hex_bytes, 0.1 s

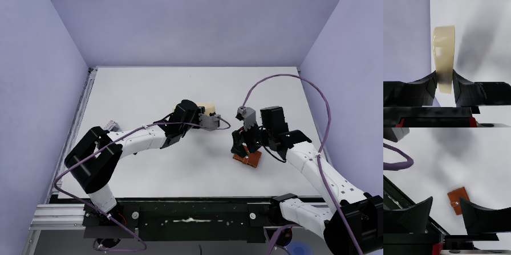R 186 738 354, -54 73 42, 75 18 64, 70. L 6 729 504, 46 50 73, 11 79 -61, 35. Camera 849, 0 86 50, 100 0 0

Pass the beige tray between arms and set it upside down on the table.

79E8258027C57A774E1BD80183183C83D8598CBC2A
